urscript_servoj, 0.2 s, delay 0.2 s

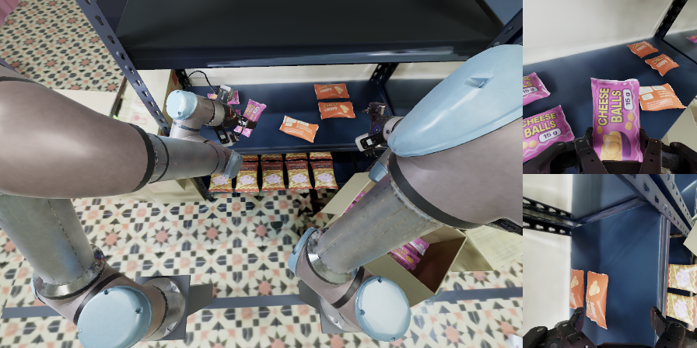R joints 48 -75 136 -184 -61 -126, 554 -413 104, 68 5 -73, -73 -4 -68, 87. L joints 61 -61 120 -188 -107 -181, 595 7 81, 39 -54 -74, -60 -76 24, 62. Camera 65 -19 747, 43 -2 -90, -3 -100 1
servoj([0.8419, -1.3175, 2.3787, -3.2113, -1.0683, -2.1936]) # right
rq_move(1) # right
servoj([1.0640, -1.0646, 2.0891, -3.2869, -1.8606, -3.1617]) # left
rq_move(75) # left

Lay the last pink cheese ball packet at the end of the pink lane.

servoj([0.8413, -1.3152, 2.3782, -3.2111, -1.0679, -2.1936]) # right
rq_move(0) # right
servoj([1.0531, -1.2062, 2.1747, -3.0163, -1.5856, -2.2669]) # left
rq_move(193) # left
